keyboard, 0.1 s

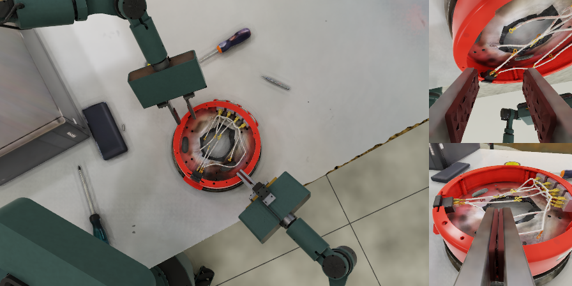R 68 877 54, -64 36 68, 73 1 68, 0. L -70 855 195, 30 74 -60, 95 -16 28, 30. Camera 986, 0 99 15, 100 0 0

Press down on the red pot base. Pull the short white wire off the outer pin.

R> a13 s1 e2 L> d6 s7 i4 e5 x1
